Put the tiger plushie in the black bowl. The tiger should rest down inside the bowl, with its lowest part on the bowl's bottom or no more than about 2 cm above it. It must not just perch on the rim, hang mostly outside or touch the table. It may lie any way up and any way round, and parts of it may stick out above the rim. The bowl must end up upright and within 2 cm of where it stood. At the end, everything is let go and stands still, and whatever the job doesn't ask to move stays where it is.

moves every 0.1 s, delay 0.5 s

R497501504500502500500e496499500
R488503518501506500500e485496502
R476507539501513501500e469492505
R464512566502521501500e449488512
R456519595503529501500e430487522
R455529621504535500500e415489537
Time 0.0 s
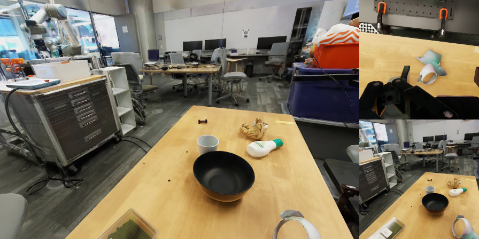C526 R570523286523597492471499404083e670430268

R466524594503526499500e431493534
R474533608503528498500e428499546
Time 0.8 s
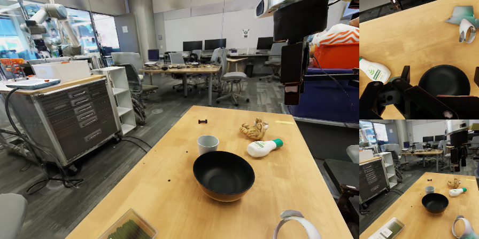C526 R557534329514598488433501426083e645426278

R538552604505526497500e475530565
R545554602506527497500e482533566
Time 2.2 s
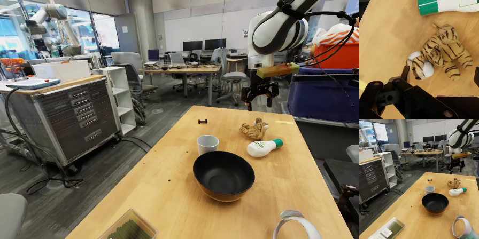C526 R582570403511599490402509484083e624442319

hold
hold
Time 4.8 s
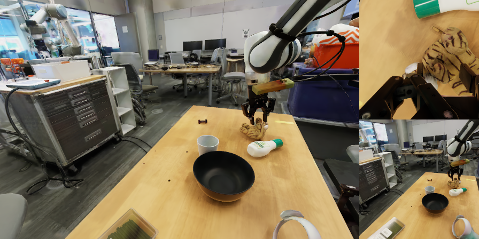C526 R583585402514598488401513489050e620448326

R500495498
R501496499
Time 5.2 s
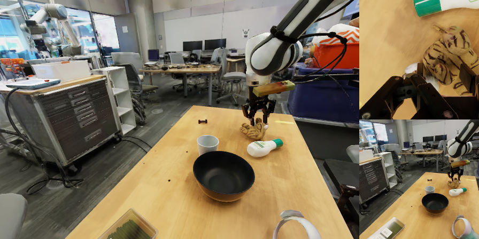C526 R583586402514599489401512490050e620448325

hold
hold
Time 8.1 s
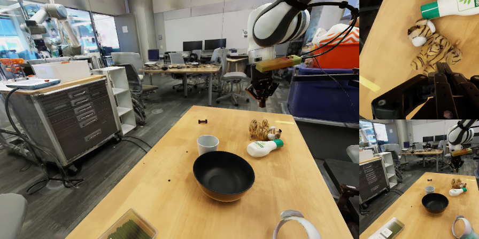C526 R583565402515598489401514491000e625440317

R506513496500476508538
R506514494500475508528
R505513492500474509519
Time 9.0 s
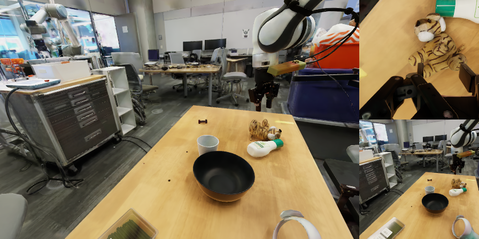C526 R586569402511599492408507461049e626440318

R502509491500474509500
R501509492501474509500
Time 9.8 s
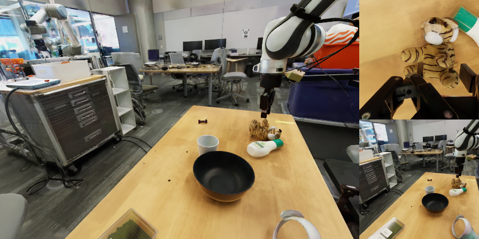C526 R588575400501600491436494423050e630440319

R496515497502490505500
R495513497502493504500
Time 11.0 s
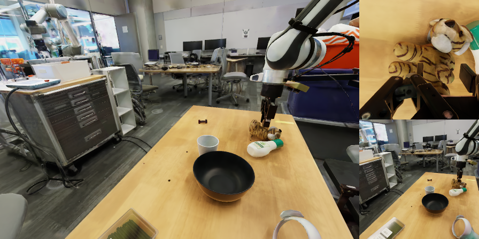C526 R587585397494599488473487404050e632443325

R500500498
hold
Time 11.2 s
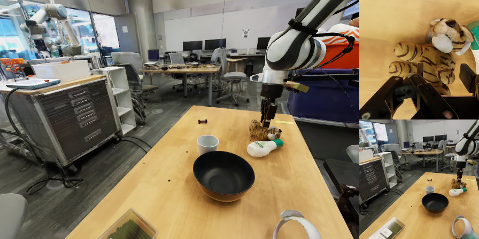C526 R587585398494599489474487404050e632443325

hold
R500498500
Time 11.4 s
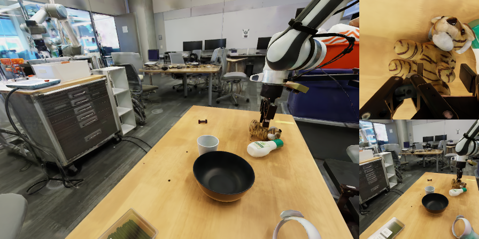C526 R587585398492599489475488404050e632443325

R501498500
R501498500
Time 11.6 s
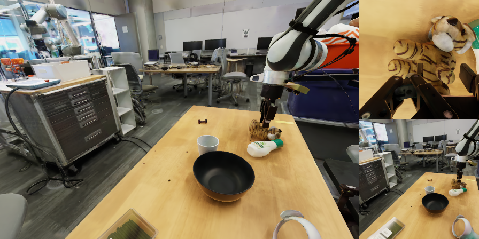C526 R587586398492599490475488404050e632443325

R501498500
R501498500
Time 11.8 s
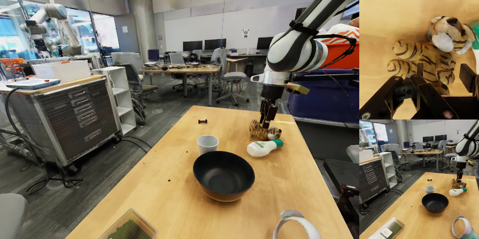C526 R587586397491599490476488404050e632443325

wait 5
R501500499499500499460
R500500499499500499460
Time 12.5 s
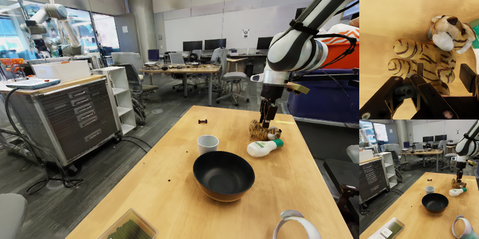C526 R586585398491599490476488404050e632443325

R500500499499500499460
R500500499499500499463
R500500499499500499472
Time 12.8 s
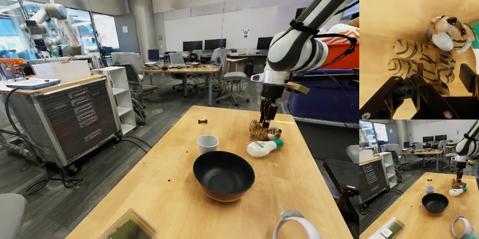C526 R587585397491599490476488404050e632443325

R500500500500500500477
R500500500500500500478
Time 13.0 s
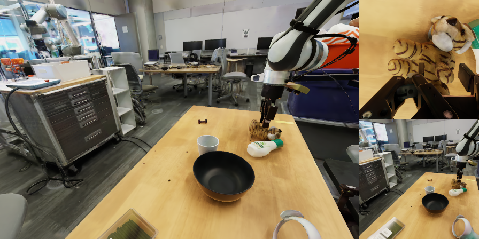C526 R587585397491599490476488404042e632443325

R500500500500500500479
R500486500500500500478
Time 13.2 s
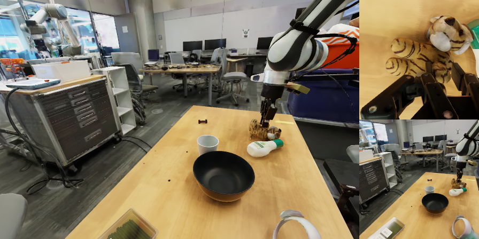C526 R587585397491599490476488404025e632443325

R500472500
R500459501
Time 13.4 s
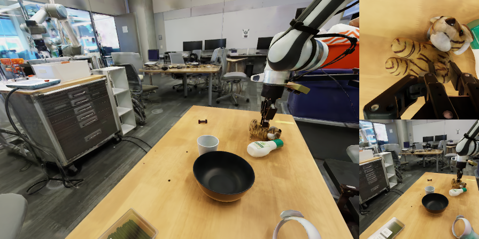C526 R587585397491599490476488404021e632443325

R499451502
R497449500
R495450498
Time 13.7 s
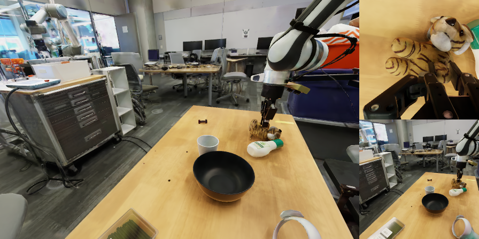C526 R587585397492599490476488404021e632443324

R489455492
R483459487
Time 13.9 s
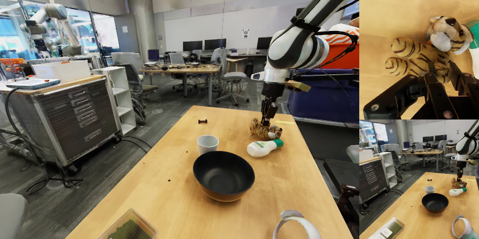C526 R587582397492599489476488404021e633442323

R476467480
R472474475
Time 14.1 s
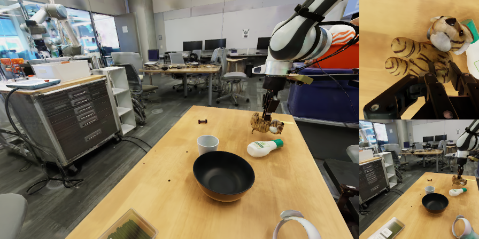C526 R587577397492599490476488404021e633440320

R469483470
R469489467
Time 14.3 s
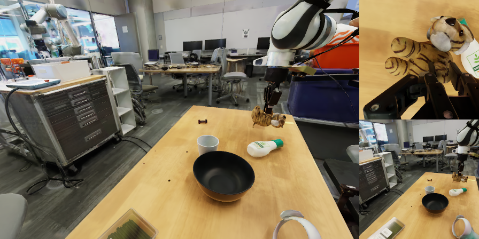C526 R587568397492599490476488404021e634436314

R469494466
R469497466
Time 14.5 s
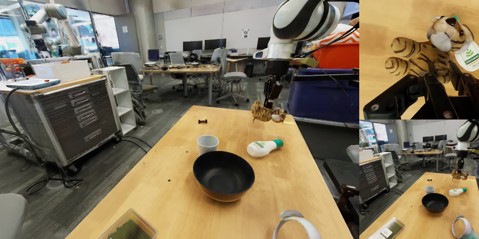C526 R585562395492599490477488403021e635434310

R469498467
R469499468
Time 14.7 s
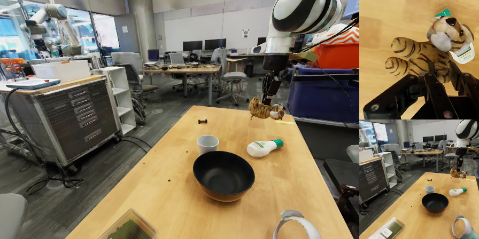C526 R580557391492599490477488403021e635433307

R468500469501503501490
R468500470502503501490
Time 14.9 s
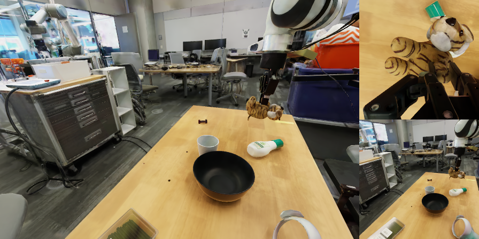C526 R575556387492599489477488403021e634432304

R467500471502503501490
R467500471503503501490
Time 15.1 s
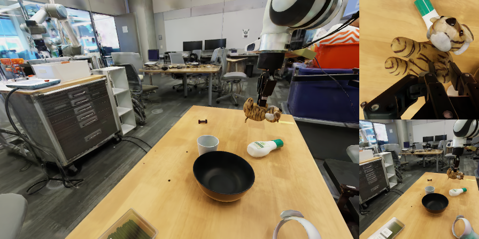C526 R572555383492599489478487403021e633431303

R466500472503502502490
R466500472503502502490
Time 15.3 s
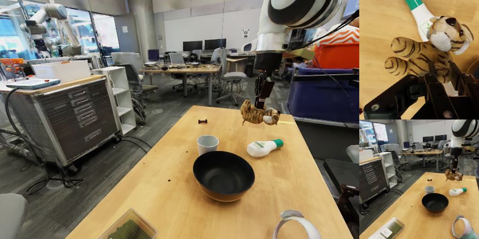C526 R566555376493599488478487403021e633431300

R466501472502502502490
R466501472502503502490
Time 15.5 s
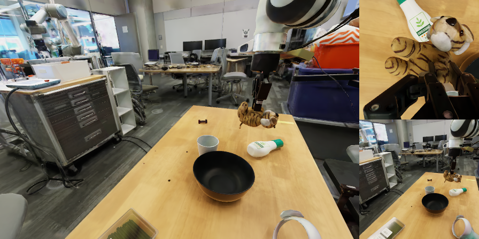C526 R561555371493599487477486404021e632430299

R465502472502503502490
R465503472502503502490
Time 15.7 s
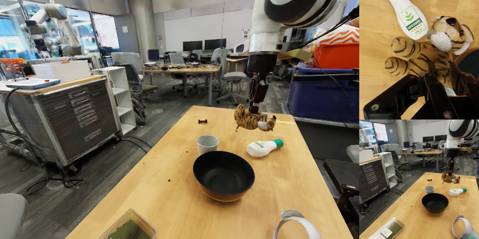C526 R557555366494599488477486404021e631430298

R464505472502502502490
R464508473502502502490
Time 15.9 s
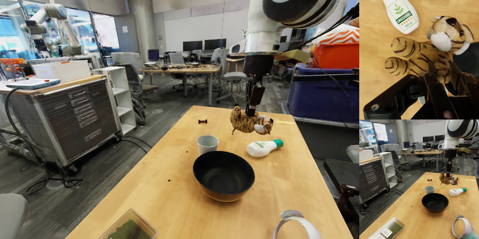C526 R552555361494599488477487404021e630430297

R463512474502502502490
R463516475502502502490
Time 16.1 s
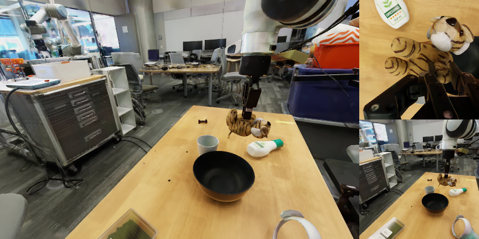C526 R547555356494599488477487404021e629430296

R472514485502502502490
R474515488
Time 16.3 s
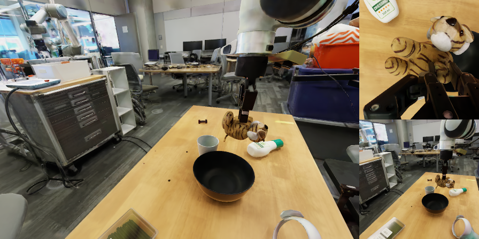C526 R543555351494599488477487404021e628430295

R475514491
R474514491
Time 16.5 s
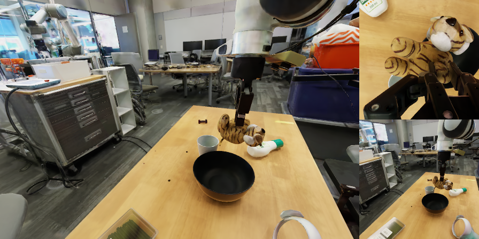C526 R538555346494599488476487404021e627430294

R477512494
R478511495
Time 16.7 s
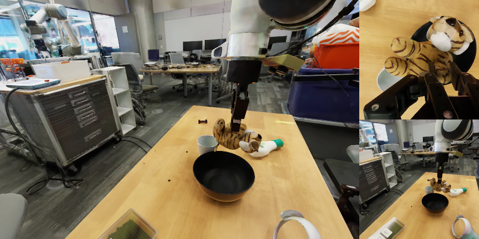C526 R534556341493599488476487404021e626431294

R479510498
R479509499
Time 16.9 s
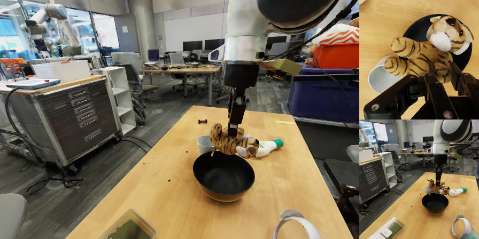C526 R531558338493599488476487404021e625431295

R479508499
R479508499
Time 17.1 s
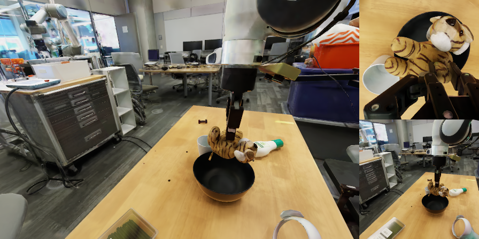C526 R530559336493599489476487404021e624431296

R479508499
R480508499
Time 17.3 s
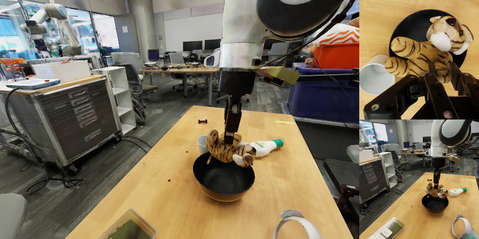C526 R528560334493599489476487404021e623432296

R480508499
R482507501
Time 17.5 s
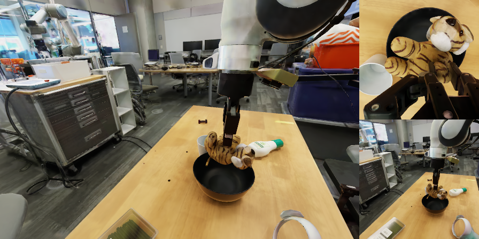C526 R527561333493599489475487404021e622432297

R484505502
R486504504
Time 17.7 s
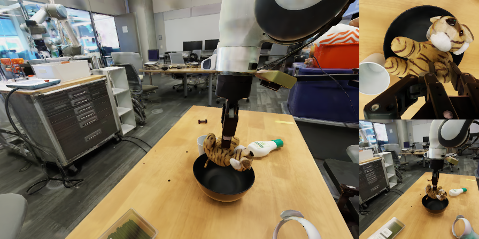C526 R526562332493599489475487404021e621433297

R487503505
R487503505
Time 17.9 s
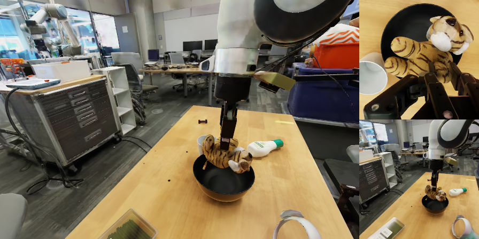C526 R525563331493599489475487404021e621433298

R487503505
R489503503
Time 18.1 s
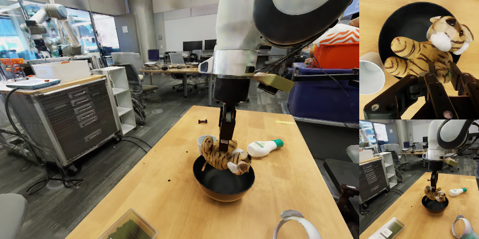C526 R524563331493599489475487404021e620433298

R492503502
R496502501
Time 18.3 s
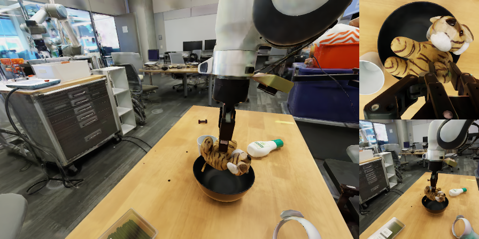C526 R524563330493599489475487404021e620433298

R498501501
hold
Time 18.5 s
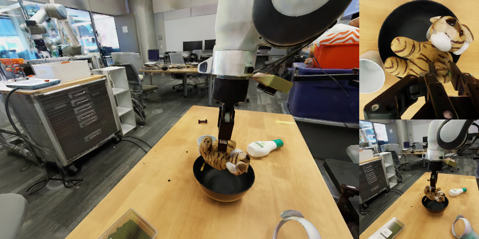C526 R523563331493599489475488404021e620433299

hold
R502499500
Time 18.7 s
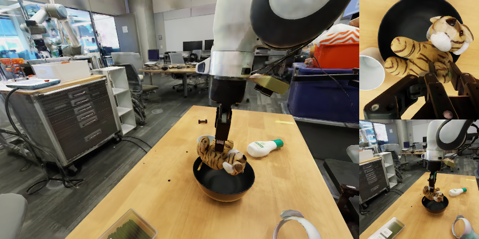C526 R522564331492599490475488404021e619434299

R502499500
R502499500
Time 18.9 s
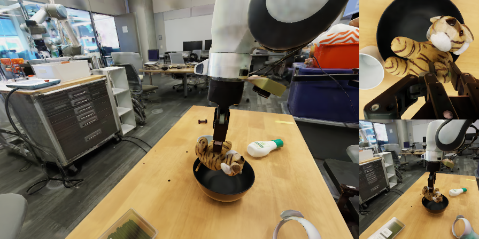C526 R521564331491599490475488404021e619434300

R502499500
R502499500
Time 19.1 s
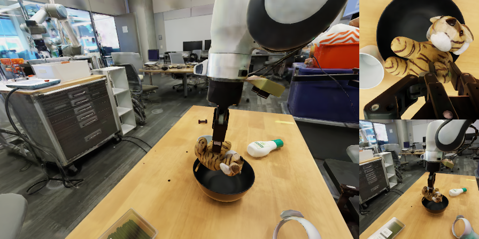C526 R521564332491599490475488404021e618435301

R502499500
R502499500
R504512500
R505523499
R505531499
R504528499
R503527500
R501523501
R501521501
R500519500
